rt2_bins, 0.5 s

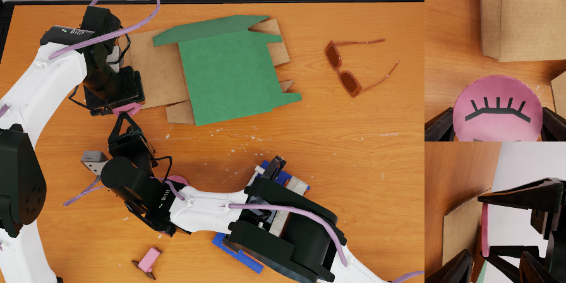R 357 179 98, 94 27 -19, 14 20 97, 42. L 412 191 79, 10 -16 -98, 23 -96 18, 67. Camera -7 -6 850, 40 2 -92, 0 -100 -2

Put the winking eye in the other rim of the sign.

0 138 130 126 128 127 128 151 128 128 128 128 128 128 86
